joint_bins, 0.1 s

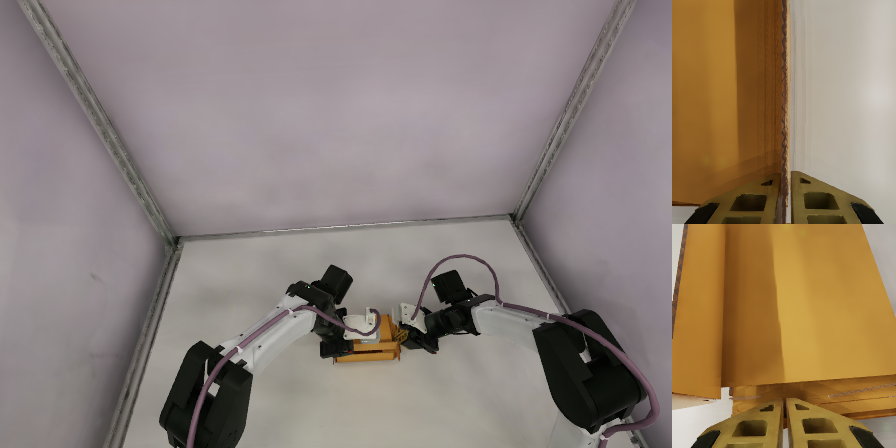R joints 16 107 58 -19 -44 -59, 330 -92 53, 7 74 -67, 99 -11 -1, 0. L joints -34 110 83 -51 17 55, 304 37 87, -1 -36 -93, -100 2 1, 1. Camera -41 63 884, 68 -2 -73, -7 -100 -3

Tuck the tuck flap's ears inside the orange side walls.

128 128 128 128 128 128 0 128 128 131 125 128 128 0
